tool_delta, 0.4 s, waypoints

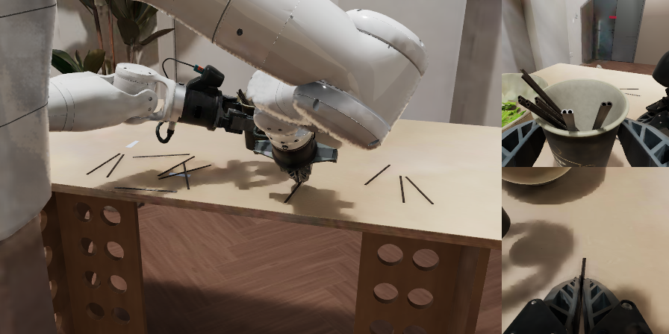R 95 441 1003, 18 77 61, 96 0 -28, 3. L 21 346 1071, 95 25 16, 16 0 -99, 63. Camera 450, 0 38 92, 100 0 0

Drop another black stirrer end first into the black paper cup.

R536500457499518500498 L500501501500500500490
